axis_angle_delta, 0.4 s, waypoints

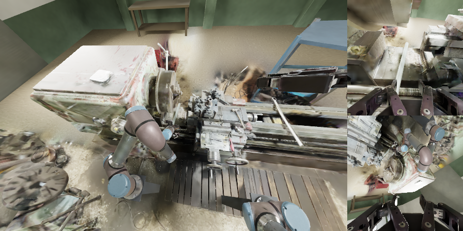R 280 -99 968, 50 71 -50, -65 69 32, 60. L 573 230 148, 69 -4 -73, 2 -100 7, 57. Camera 31 77 1162, 54 14 -83, 14 -99 -7

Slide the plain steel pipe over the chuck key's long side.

right position: 0.0 0.0 0.0; gripper: 6.0
left position: 1.4 3.8 -8.7; rotation: 0.43 -0.10 -0.90 9.0; gripper: 5.8
